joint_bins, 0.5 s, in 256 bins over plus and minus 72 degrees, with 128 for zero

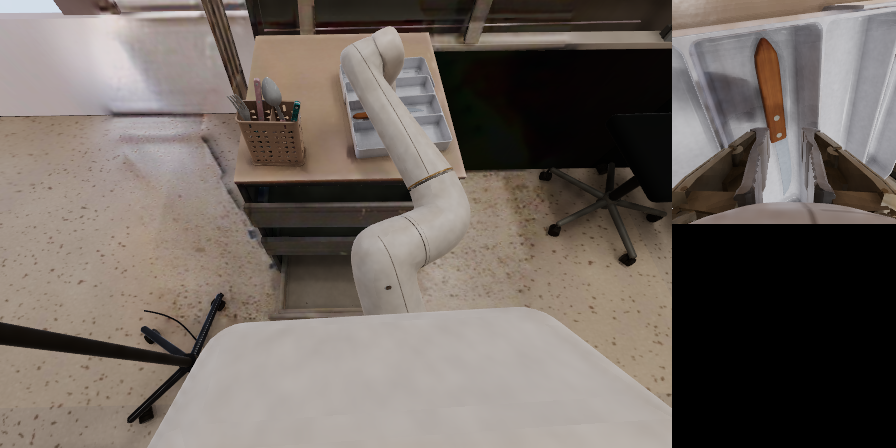R joints 19 52 8 17 -30 89 -66, 865 -134 816, 45 -20 -87, 89 -1 46, 25. Camera 171 29 1454, 46 -3 -89, -6 -100 0

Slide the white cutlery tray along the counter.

125 118 135 145 128 126 128 34
